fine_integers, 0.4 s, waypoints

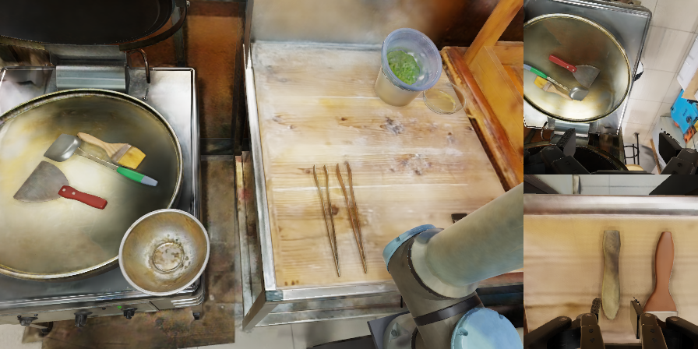R 208 -726 104, 15 -1 -99, 14 99 1, 34. L 376 476 493, 50 1 -87, -1 100 0, 87. Camera 79 1 830, 45 -21 -87, -23 -97 12
20807,-72553,10396,2133,29839,1,3396,37599,47647,49293,-111,26223,87,8695

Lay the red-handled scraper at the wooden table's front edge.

24103,-62549,15841,397,30031,10,3356,37600,47646,49295,-111,26223,86,8760
